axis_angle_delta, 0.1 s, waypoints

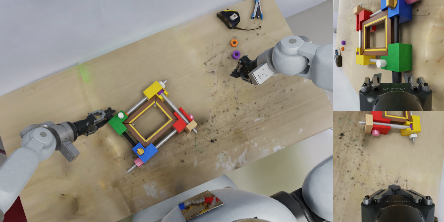R 392 -317 139, 28 27 -92, 92 19 34, 0. L 452 123 54, 14 -72 -68, -21 65 -73, 55. Camera 145 41 1239, 20 -9 -98, -42 -91 0

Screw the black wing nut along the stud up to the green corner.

right position: 0.0 -0.1 0.0
left position: -0.3 0.0 -0.1; rotation: -0.35 0.87 -0.35 0.3; gripper: 5.6
